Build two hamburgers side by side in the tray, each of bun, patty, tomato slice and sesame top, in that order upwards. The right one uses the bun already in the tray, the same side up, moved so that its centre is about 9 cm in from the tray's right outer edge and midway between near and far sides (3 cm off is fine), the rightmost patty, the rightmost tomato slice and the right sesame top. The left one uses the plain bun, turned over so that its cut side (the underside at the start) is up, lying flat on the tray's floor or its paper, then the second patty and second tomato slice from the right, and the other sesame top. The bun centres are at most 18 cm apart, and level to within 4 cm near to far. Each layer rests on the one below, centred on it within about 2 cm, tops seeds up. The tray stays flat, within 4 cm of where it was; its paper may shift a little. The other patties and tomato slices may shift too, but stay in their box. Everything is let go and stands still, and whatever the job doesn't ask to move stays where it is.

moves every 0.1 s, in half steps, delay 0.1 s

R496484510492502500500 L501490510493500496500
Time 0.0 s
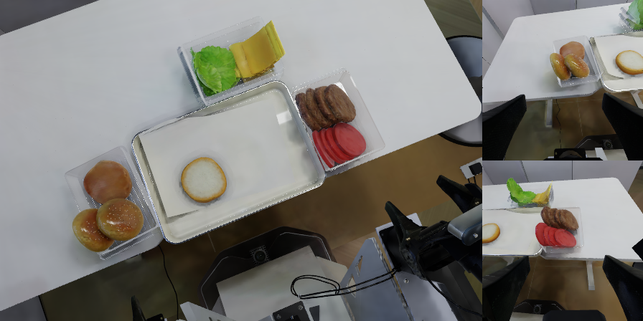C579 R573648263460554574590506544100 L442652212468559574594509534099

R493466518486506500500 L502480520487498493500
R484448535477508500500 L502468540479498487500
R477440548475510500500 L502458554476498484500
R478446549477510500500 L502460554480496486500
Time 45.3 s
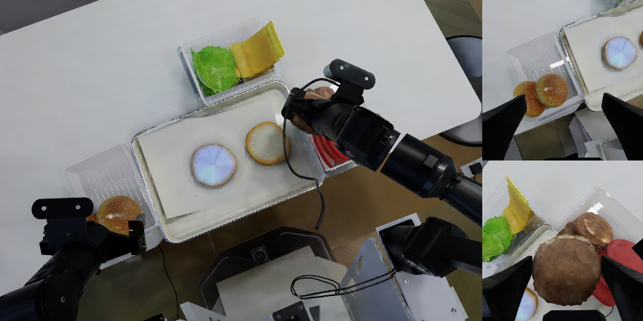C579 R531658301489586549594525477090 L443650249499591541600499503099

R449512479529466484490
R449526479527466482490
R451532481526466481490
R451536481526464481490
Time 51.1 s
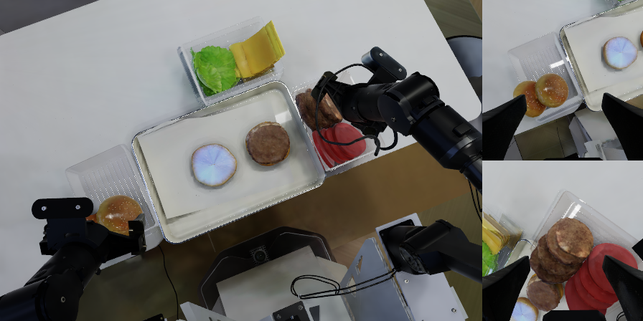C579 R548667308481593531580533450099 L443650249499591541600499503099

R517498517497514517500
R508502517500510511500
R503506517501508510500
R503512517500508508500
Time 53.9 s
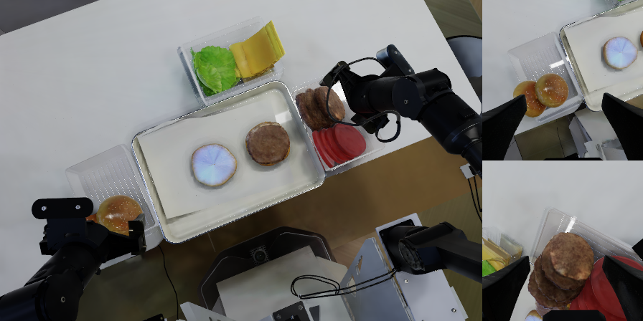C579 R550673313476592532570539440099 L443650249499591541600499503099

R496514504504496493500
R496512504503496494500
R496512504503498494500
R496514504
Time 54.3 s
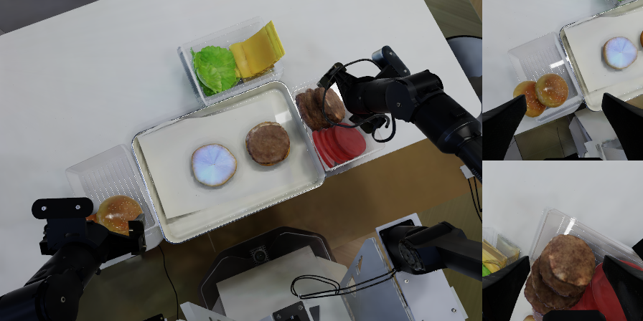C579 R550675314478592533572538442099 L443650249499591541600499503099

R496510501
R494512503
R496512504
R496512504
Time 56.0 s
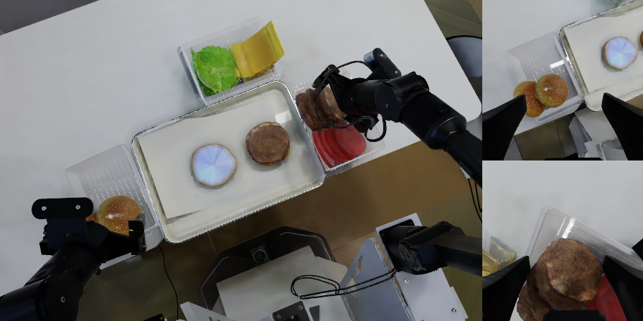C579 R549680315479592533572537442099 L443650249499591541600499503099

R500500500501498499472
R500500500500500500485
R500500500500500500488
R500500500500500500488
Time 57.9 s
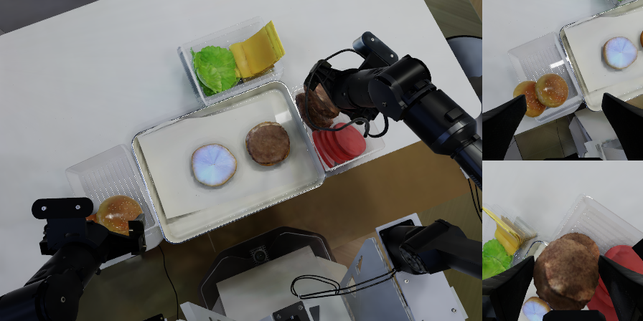C579 R538661310481592533584533456085 L443650249499591541600499503099

R441474468512476486490
R448476472510478487490
R443482472510478487490
R438490471512478483490
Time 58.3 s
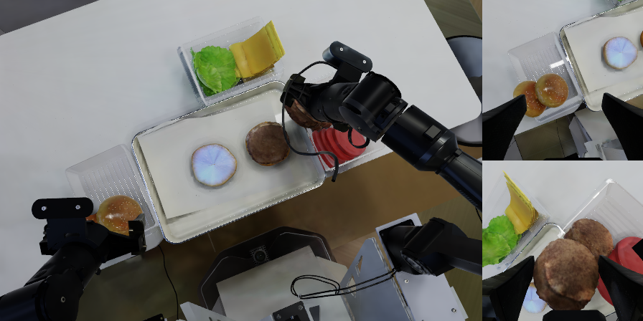C579 R528658306482591537591529470085 L443650249499591541600499503099

R445492475510480485490
R443496472512480483490
R438498471513480482490
R444500474513482482490
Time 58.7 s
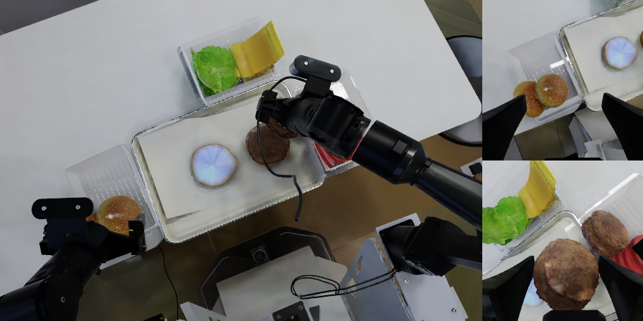C579 R517658301485590541596522486085 L443650249499591541600499503099

R440504469514482483490
R437508466517482483490
R443508469516484485490
R441512468517486483490
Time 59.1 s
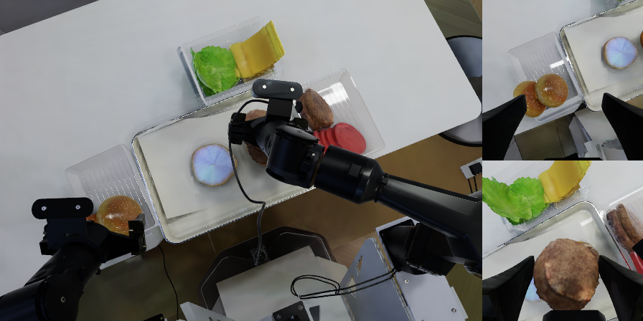C579 R506660294487588546599514500085 L443650249499591541600499503099

R440514466520486483490
R443516469520488483490
R440520469521488485490
R438520471523488486490
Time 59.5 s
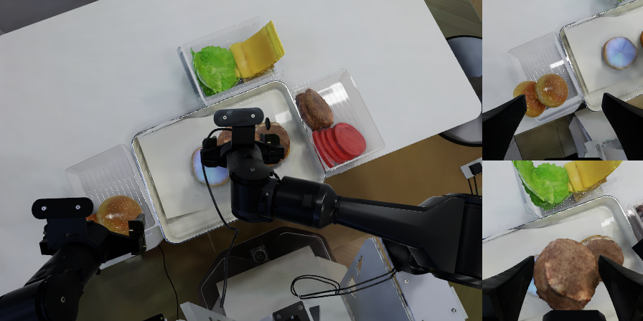C579 R495665288490584554599505511085 L443650249499591541600499503099

R438520473524490488490
R461510485517496492490
R475516491514498495490
R483520497511500497490
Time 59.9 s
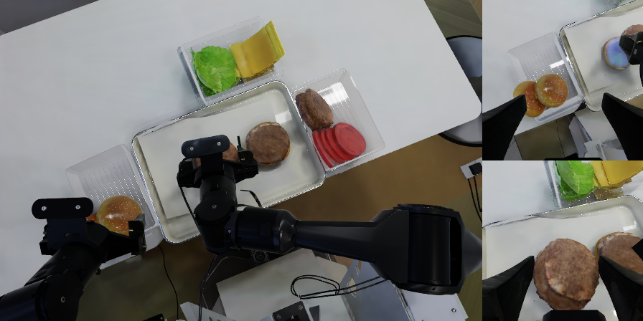C579 R486669283490579561598499518085 L443650249499591541600499503099

R484524498511500497490
R483522497510500499490
R487520496507500499490
R493516498
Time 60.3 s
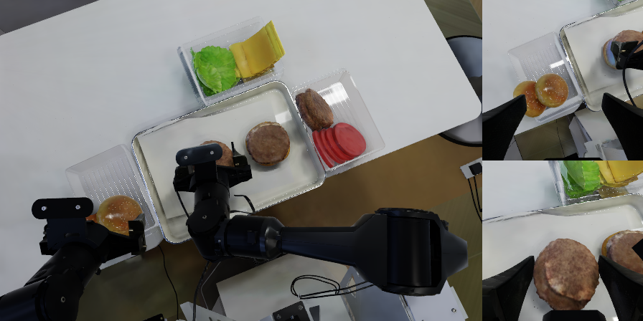C579 R483675283491576565598496518085 L443650249499591541600499503099

R497514503
R499512504
R501514504
R503514503
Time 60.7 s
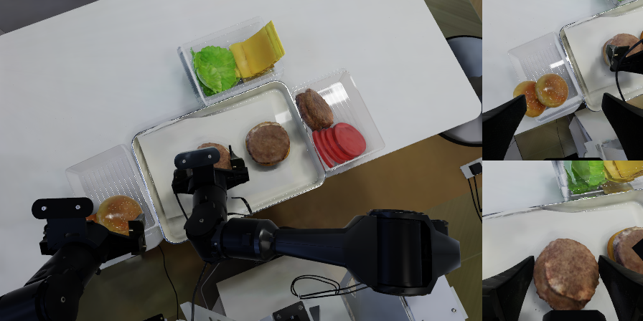C579 R483677283491575565598497518085 L443650249499591541600499503099

R503514503
R503510503
R504508501
R504508501
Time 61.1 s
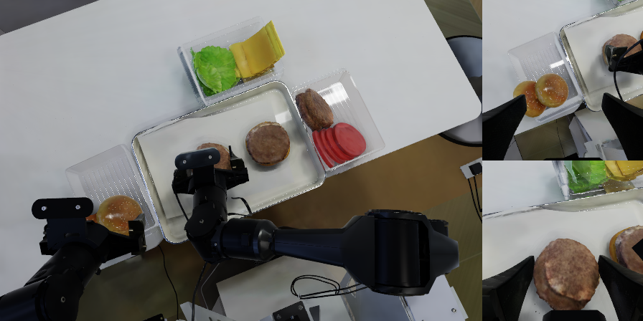C579 R482678283490575566598497518085 L443650249499591541600499503099

R504508501
R504508501
R504508501
R504508501
R504506501
R504506501
R503506500
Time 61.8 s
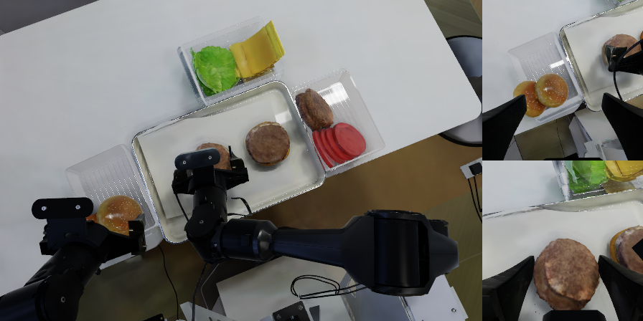C579 R482678283490574566598497518085 L443650249499591541600499503099

R503506500
R504506499
R504506499
R503506500
R503506500
R504506499
R503506497
R504506499
R503506500
R503506500
R504506499
R503506497
R504506499
R503506500
R503506500
R504506499500500497514 L499504501499506504500
R504506499500500497511 L496506501496514507500
R504480499499500499507 L491514503493524513500
R501444501 L486518503488534517500
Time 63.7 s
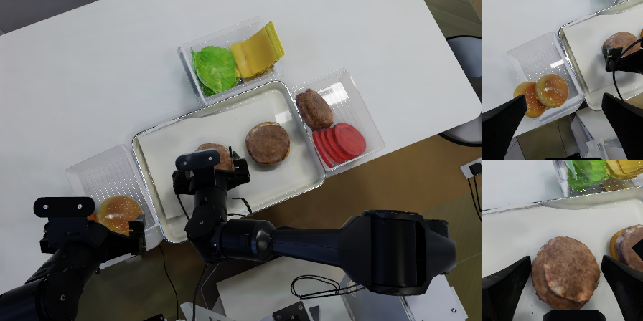C579 R483680283491575566598495518095 L443651249500592540600502497099

R520422503490508507500 L484520504487538518500
R541406508484514512500 L482518504487538518500
R542422512484516512500 L486514503490528515500
R556440515479522512500 L486514500488530514500
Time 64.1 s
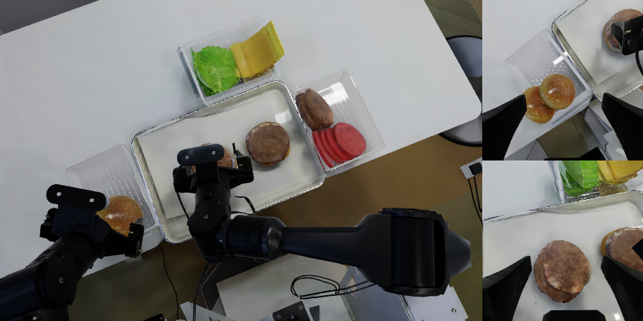C579 R486670283490578561599501515095 L441654250499594534597509477099

R570456515473528512500 L486518500487534515500
R582460516470532515500 L484520501486542517500
R585462516469536516500 L482522501486544517500
R583464517470536518500 L482520501484544515500
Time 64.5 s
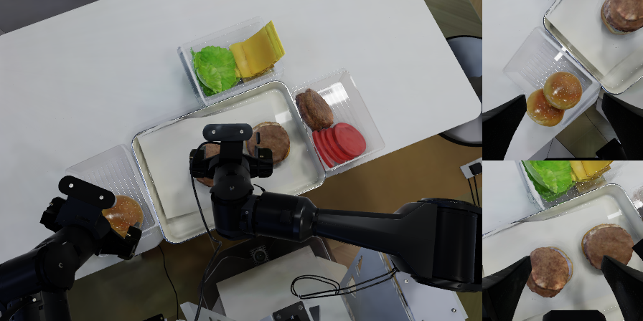C579 R497665286493586550600509498095 L439657251498596528589514457099

R585466518469536519500 L482520501484544515500
R582470518470536518500 L483520500483544514500
R580472517471538519500 L483522500484546512500
R578476514473538518500 L483522500484546512500
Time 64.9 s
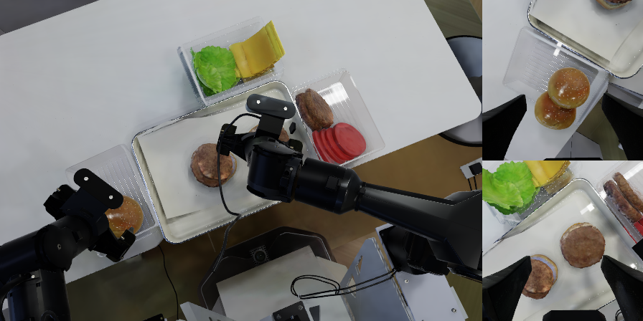C579 R509662289494593537595516474095 L436661252498598521575515435099

R578480511474538519500 L483522500484546512500
R573482507474538519500 L483520500483546511500
R571484507474538519500 L483520500484546510500
R565486504476538521500 L484518498486540508500
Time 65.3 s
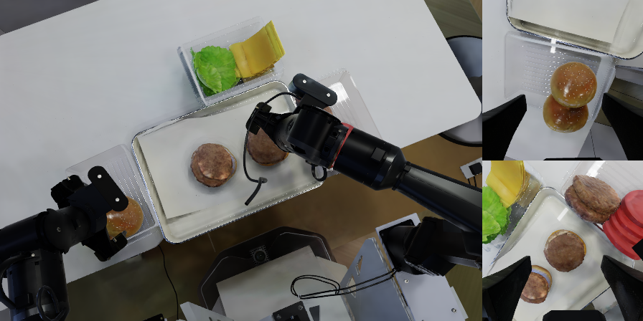C579 R521661292492597525585520451095 L433664253497599515555514418099

R565490501476538521500 L486516497487534507500
R559492498476538521500 L490508496490520504500
R557494498476538521500 L493504496494510503500
R552496500478538521500 L497500494
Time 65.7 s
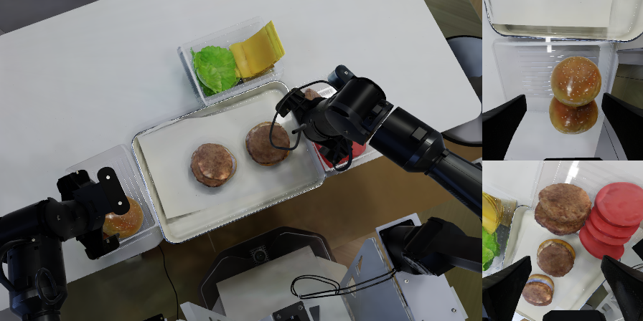C579 R532662294487598514569519430095 L432666253497599511542511410099

R551498498478538521500 L497500494
R550498499478538521500 L497500494
R547500502480540519500 L497500494
R547500502480540519500 L497500494
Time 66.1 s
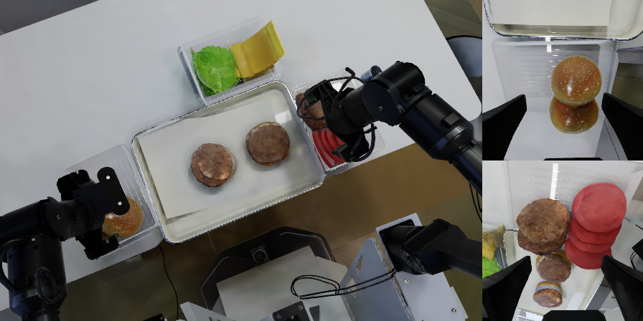C579 R541664295480598506548515414095 L432666253497599511542511410099

R547502502481540521500 L499500496
R544500502483540519500
R542500504484540521500
R540500504484540521500
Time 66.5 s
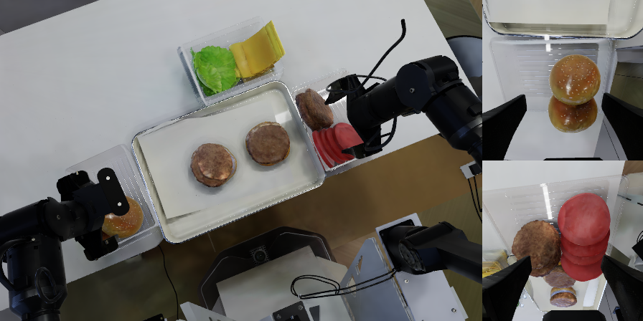C579 R549667296473596501525508403095 L431666253497599510542510410099

R540498504485540522500
R523494500491526517500
R520492500493524515500
R518492499494524514500
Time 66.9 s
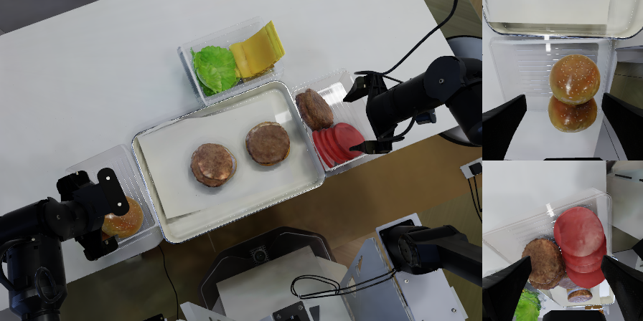C579 R555669298465594500505502400095 L431666253497599510542510410099

R520494500494524514500
R511490500496516513500
R501494499496510510500
R496498496494506508500
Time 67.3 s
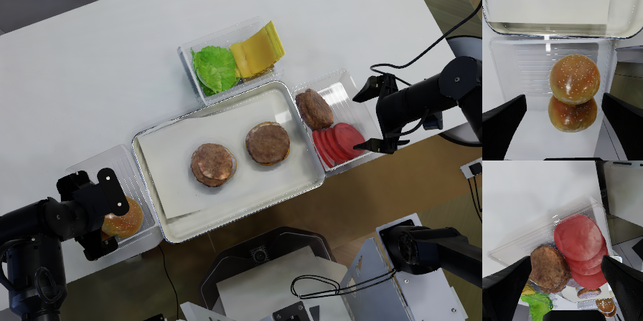C579 R558670298461592501494499400095 L431666253497599510542510410099

R494504491491504508500
R494508494490504510500
R494510494490504510500
R494504494493502507500
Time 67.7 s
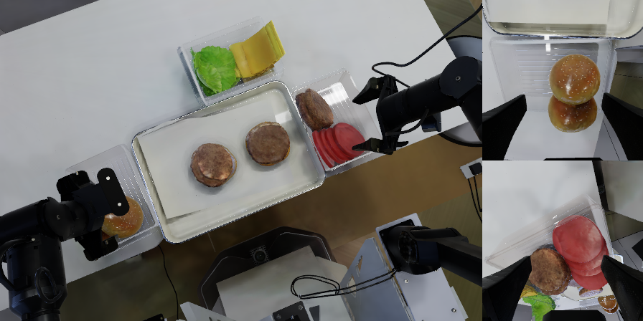C579 R558672298459591498491494401095 L431666253497599510542510410099

R494498494494500506500
R494494497
R494492497
R494490497
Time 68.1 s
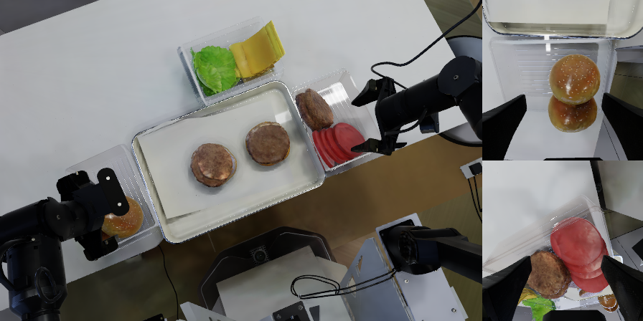C579 R558673297458591496491492401095 L431666253497599510542510410099

R494490497
R494490497
R496490499
R499492501
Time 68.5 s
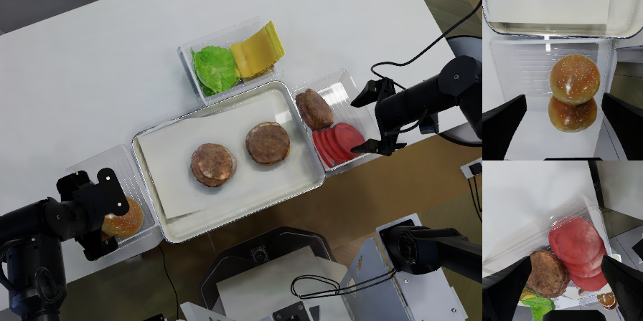C579 R557672296457590495491490401095 L431666253497599510542510410099

R499494504
R499494504
R499494504
R500496503
R500496503
R500496503
R500496503
R500496503
R499496501
R499496501
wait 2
R496502499499500501495 L499506499499498499500
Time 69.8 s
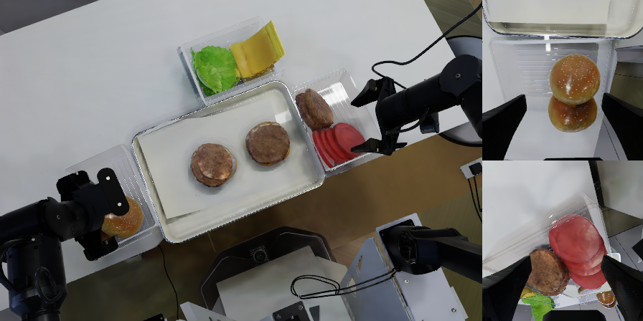C579 R557672297457590495491491401095 L431666253497599510542510410099

R493508496496500501495 L500510497497496497500
R494508497 L500510497
R493512496496498501500 L499514496494496497500
R490516493493498501500 L499518493493494496500
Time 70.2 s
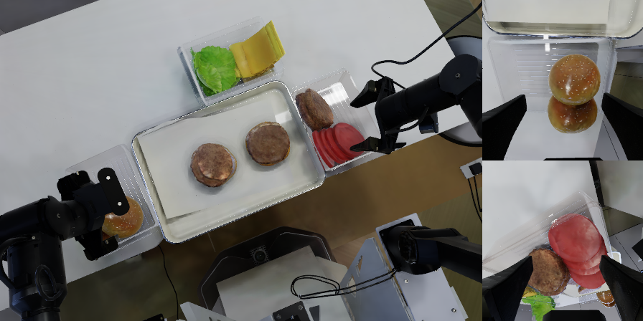C579 R557672297456590495491490401091 L431667253497600509542509410099

R490516493493498501500 L499518493493494496500
R490518490491498503500 L500520492493492496500
R490518490490498501500 L502522490493490496500
R490518490490498501500 L502522490493490496500
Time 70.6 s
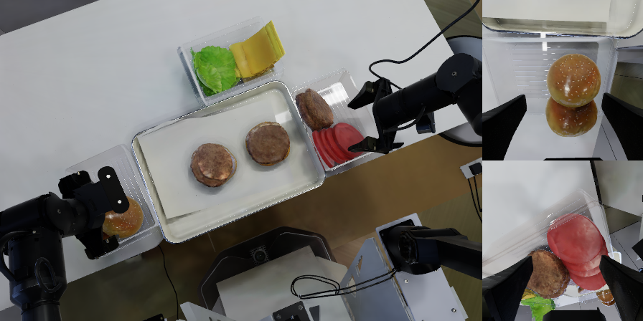C579 R556674297455589492491487401091 L431669252498600506544506411099

R490520487490496501500 L502522490492492494500
R490518487490496501500 L502524490492492494500
R490518487490496501500 L503522489492492494500
R490518487489496503500 L503524489492490494500
